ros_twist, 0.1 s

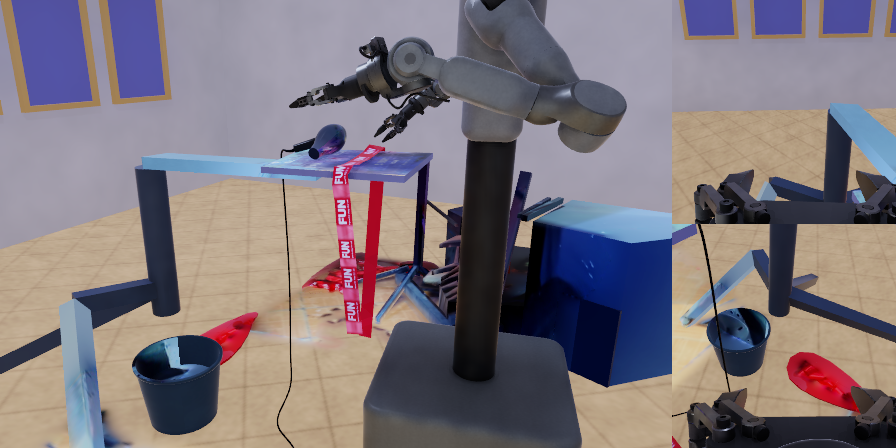R 400 -427 -4, 67 37 -64, 54 -84 7, 89. L 411 345 181, 93 -23 -29, -24 -97 1, 89. Camera -26 1502 277, 28 -91 -30, -96 -29 -1

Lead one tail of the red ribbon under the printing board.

right_twist: {linear: {x: -0.102, y: 0.158, z: -0.387}, angular: {x: 0.11, y: 0.23, z: 0.11}}
right_gripper: {position: 0.089}
left_twist: {linear: {x: 0.000, y: 0.000, z: 0.000}, angular: {x: 0.00, y: 0.00, z: 0.00}}
left_gripper: {position: 0.089}
